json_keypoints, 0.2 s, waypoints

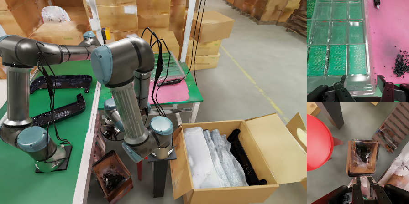R 157 -7 727, 1 15 -99, -63 77 11, 18. L 658 -4 920, 0 -34 -94, -100 -5 2, 66. Camera -503 -207 1670, 71 -8 -70, -11 -99 0
{"right": {"points": [155.9, -24.2, 845.6, 168.6, -21.4, 724.8, 145.0, 7.8, 728.9]}, "left": {"points": [658.8, 37.1, 1033.1, 615.4, -5.8, 921.2, 701.4, -1.8, 919.4]}}

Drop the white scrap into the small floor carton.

{"right": {"points": [121.2, 3.0, 747.9, 128.0, 13.9, 628.2, 114.7, 28.9, 630.5]}, "left": {"points": [664.6, 37.1, 1030.2, 620.8, -6.0, 918.5, 707.1, -1.8, 916.4]}}
